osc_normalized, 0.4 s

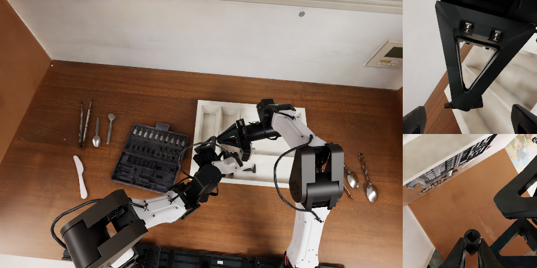R 378 -10 138, -22 95 -24, -86 -7 51, 11. L 349 -1 141, 93 -24 -29, -37 -57 -73, 68. Camera 58 35 845, 43 3 -90, 10 -99 2

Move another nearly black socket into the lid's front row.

[0.000, 0.000, 0.000, 0.000, 0.000, 0.000, 0.90, 0.055, -0.008, -0.017, -0.103, -0.002, 0.062, -0.47]
